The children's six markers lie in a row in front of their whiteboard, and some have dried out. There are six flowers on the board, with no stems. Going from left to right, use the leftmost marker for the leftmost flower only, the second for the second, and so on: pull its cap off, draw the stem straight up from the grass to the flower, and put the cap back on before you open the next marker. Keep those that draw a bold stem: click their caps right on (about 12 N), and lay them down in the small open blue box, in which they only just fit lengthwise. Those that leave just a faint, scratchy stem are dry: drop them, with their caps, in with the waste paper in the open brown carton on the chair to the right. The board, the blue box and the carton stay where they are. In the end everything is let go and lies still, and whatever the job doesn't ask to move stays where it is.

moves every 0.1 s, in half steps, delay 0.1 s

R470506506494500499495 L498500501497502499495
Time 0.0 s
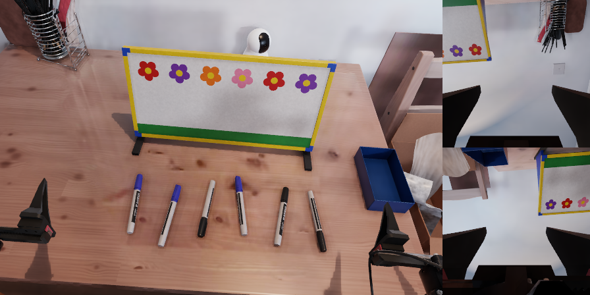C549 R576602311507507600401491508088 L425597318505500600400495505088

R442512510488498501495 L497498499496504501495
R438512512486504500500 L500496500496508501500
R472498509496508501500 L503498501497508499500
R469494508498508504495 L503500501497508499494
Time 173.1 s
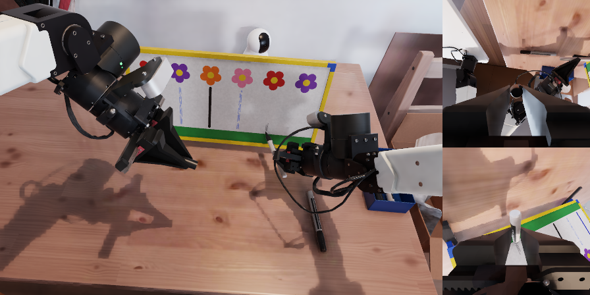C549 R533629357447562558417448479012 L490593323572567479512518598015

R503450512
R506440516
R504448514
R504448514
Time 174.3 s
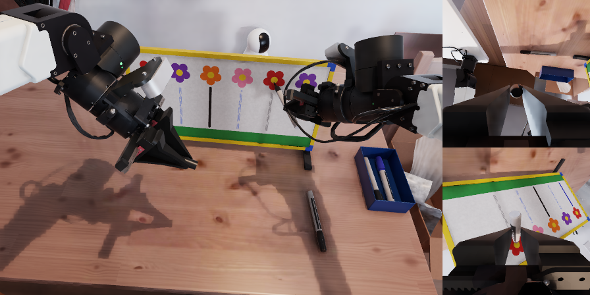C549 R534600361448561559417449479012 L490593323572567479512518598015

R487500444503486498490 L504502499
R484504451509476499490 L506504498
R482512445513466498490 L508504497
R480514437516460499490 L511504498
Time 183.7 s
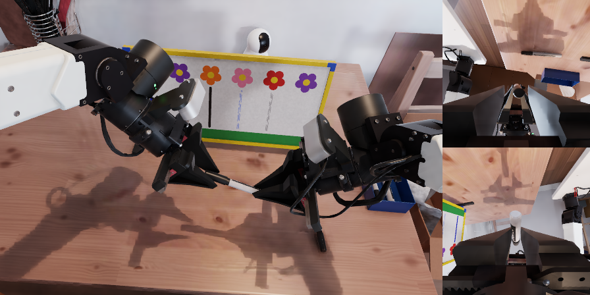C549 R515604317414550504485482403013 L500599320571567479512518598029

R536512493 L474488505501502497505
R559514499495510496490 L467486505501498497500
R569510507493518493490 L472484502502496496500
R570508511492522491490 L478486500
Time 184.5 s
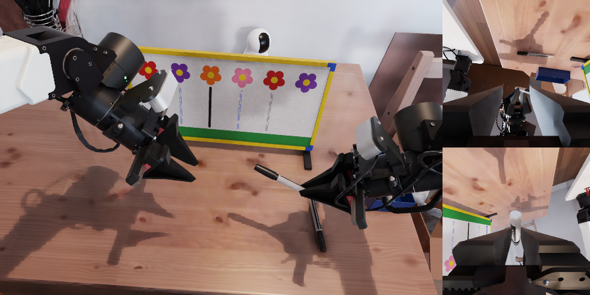C549 R537607320419556517464475410013 L491596321573566484507516598033

R575506515489524488490 L476490504502494496500
R574506513491522489490 L478490503502494496500
R574508513491522489490 L478488503502494496500
R577510514489524488490 L478488503502494496500
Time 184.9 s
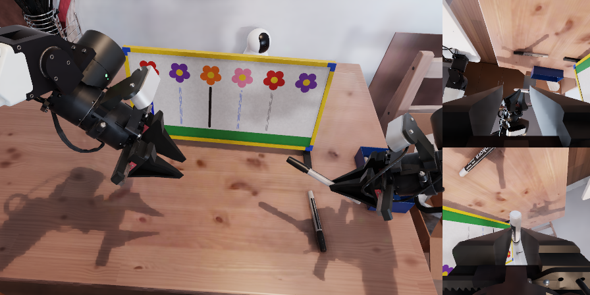C549 R550608323426562526449473419013 L487594322574566488502515599033

R574510513489524488490 L478488503502496496500
R573510512489524488490 L488492501
R575510512489524488490 L496496498
R574510513488524489490
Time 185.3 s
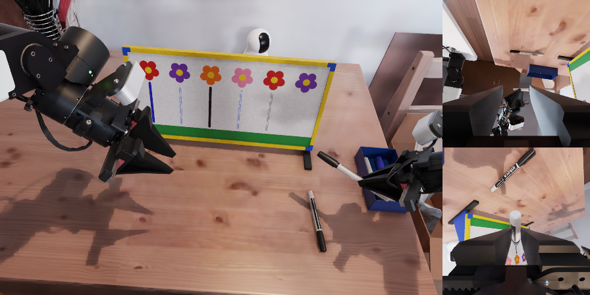C549 R564609327435568534435473429013 L483593323575565491500513599033

R575512512488524489490 L501496497
R577512511488526489490
R575512512488526489490
R574512513489526491490
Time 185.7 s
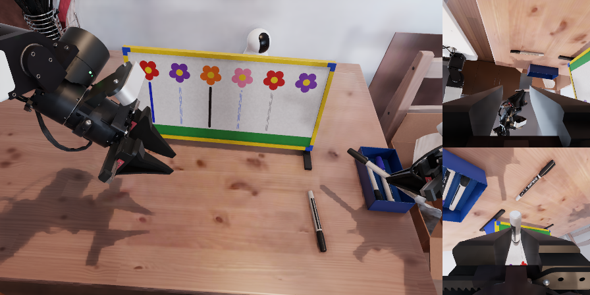C549 R578611330445574539423473443013 L484593323576565491500514599033

R575512512488526489490
R574512511488524489490
R575514512488526489490
R578516513488526489490
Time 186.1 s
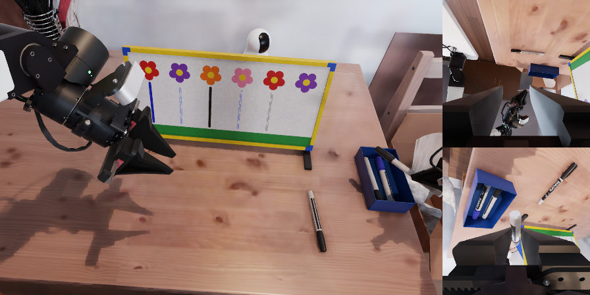C549 R592613332456580542413474458013 L484592322576564491500514599033

R578514513488526489490
R578514513489526488490
R578514513489526488490
R577514511491526489490
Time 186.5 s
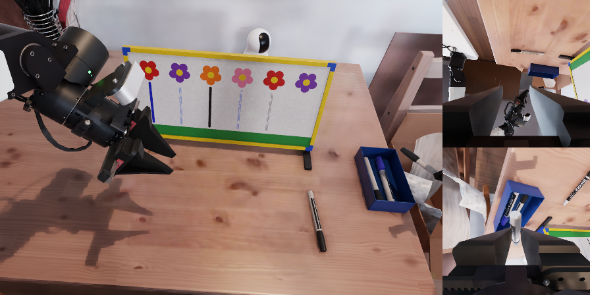C549 R606616335468585542406477474013 L484592322576564491500514599033

R578516513489526491490
R581516513488528489490
R577516511488528489490
R577516511488528489490
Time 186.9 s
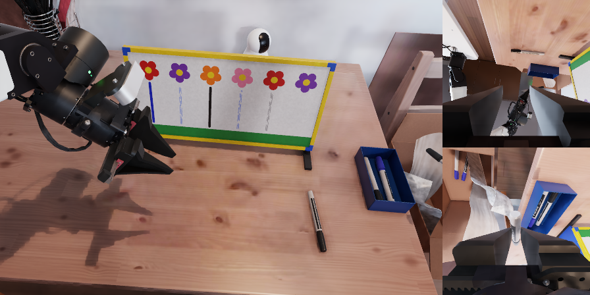C549 R620619338479589541402481491012 L484592322576564491500514599033

R580518512488528489490
R576520510488526489490
R575524508489524488490
R576530510491524489490
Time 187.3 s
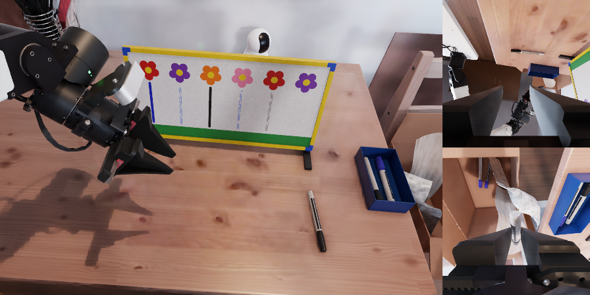C549 R633623341491592537401487508012 L484592322576564491500514599033

R574532511491524489490
R572538510492520491490
R569544510493516493490
R565546507493516493490
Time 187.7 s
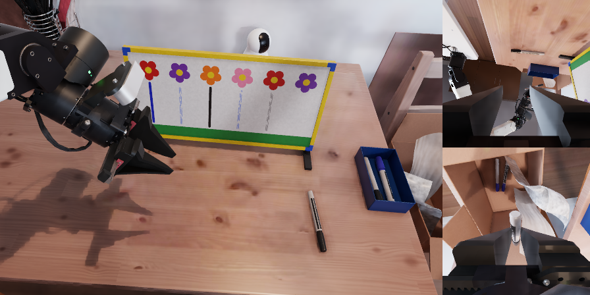C549 R646629344500594534403492521012 L484592322576564491500514599033

R547532505494512494490
R539526505494508494490
R537526504496508493490
R533528499495508496490
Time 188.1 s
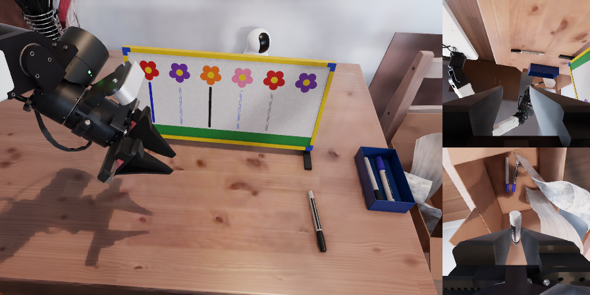C549 R654636346504595531404495527012 L484592322576564491500514599033

R532524501495508496490
R527518501497506495490
R521516498495506496490
R521514498498504497490
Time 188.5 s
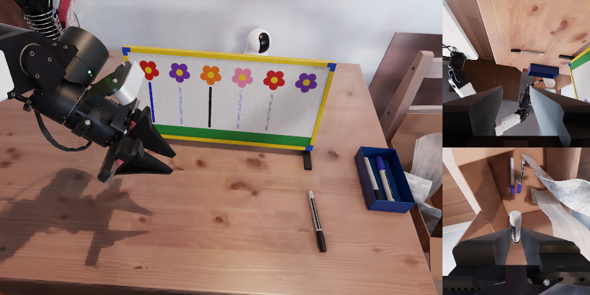C549 R658640346506595529405497530012 L484592322576564491500514599033

R521512498498504497490
R521512498498504497490
R519514499495504496490
R515510497495504496490
